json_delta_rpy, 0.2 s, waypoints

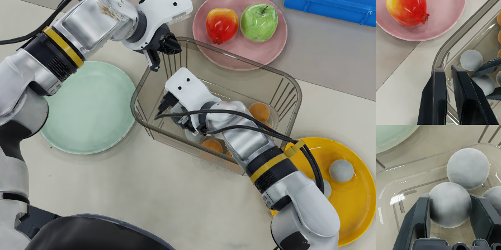R 343 70 19, 25 62 -74, 93 -37 0, 34. L 414 97 122, 39 -46 -80, -75 -66 1, 7. Camera 68 -43 695, 35 12 -93, 33 -94 0

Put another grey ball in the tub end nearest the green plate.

{"right": {"position": {"x": -0.9, "y": 0.6, "z": 0.4}, "rotation": {"roll": 0.3, "pitch": 0.5, "yaw": 0.7}, "grip": 0.63}, "left": {"position": {"x": -0.1, "y": -0.2, "z": 0.2}, "rotation": {"roll": 0.1, "pitch": 0.1, "yaw": 0.2}, "grip": 0.00}}
